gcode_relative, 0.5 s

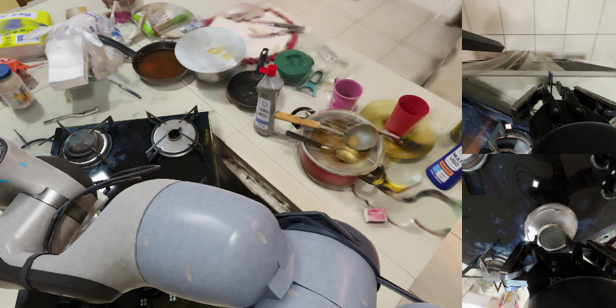R 376 393 76, 7 13 -99, -89 46 0, 69. L 553 653 36, 0 0 -100, 70 71 0, 30. Camera 148 2 748, 55 2 -84, 4 -100 0

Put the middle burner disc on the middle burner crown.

T1 G91 G1 X-2.5 Y-3.7 Z-9.7 A0.0 B0.0 C0.0 S56.7
T2 G91 G1 X0.0 Y-0.1 Z0.5 A0.0 B0.0 C0.0 S29.9
